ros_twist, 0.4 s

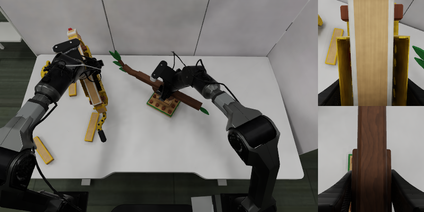R 434 -19 127, 27 44 -86, 87 -49 3, 41. L 438 257 231, 55 12 -83, 36 -93 11, 63. Camera 4 -2 856, 43 -1 -90, 2 -100 2

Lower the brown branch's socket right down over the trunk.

right_twist: {linear: {x: 0.002, y: 0.000, z: -0.019}, angular: {x: 0.00, y: 0.00, z: 0.00}}
right_gripper: {position: 0.000}
left_twist: {linear: {x: 0.000, y: 0.000, z: 0.000}, angular: {x: 0.00, y: 0.00, z: 0.00}}
left_gripper: {position: 0.022}
